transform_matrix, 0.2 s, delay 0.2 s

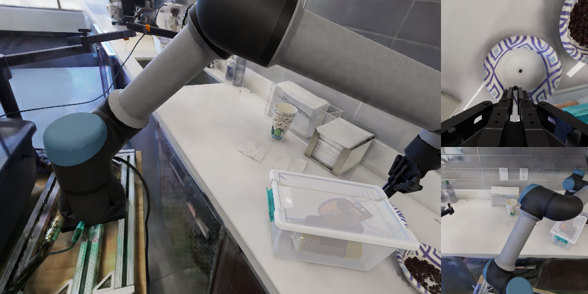R 697 -285 104, -9 9 -99, -71 -70 0, 6. Camera 87 -486 478, 39 73 -57, 91 -39 12
matrix: 0.699 -0.709 -0.091 0.697 -0.703 -0.705 0.095 -0.285 -0.132 -0.002 -0.991 0.104; gripper: 0.006

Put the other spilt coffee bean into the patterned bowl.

matrix: 0.698 -0.709 -0.100 0.695 -0.702 -0.705 0.100 -0.297 -0.142 0.000 -0.990 0.097; gripper: 0.000
